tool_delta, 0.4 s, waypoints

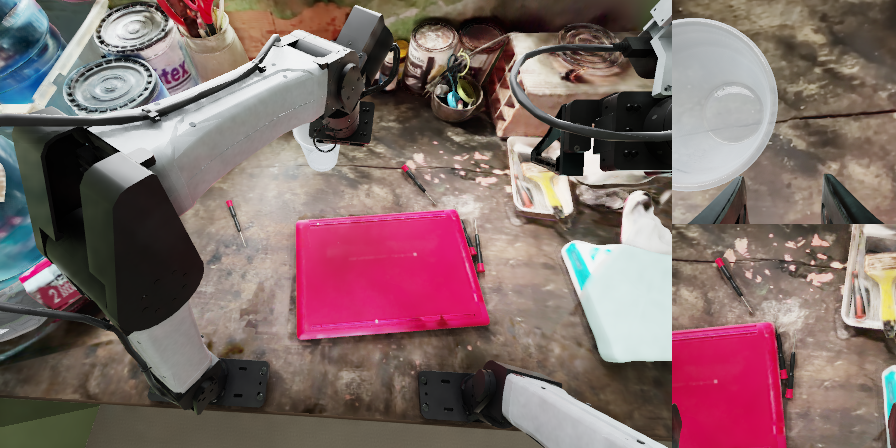R 281 259 208, 0 89 46, 100 1 -2, 98. L 7 410 385, 6 87 49, 99 1 -13, 37. Camera 565, -2 91 42, 100 2 0

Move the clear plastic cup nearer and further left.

R500500500500500500500 L528490524505509529499
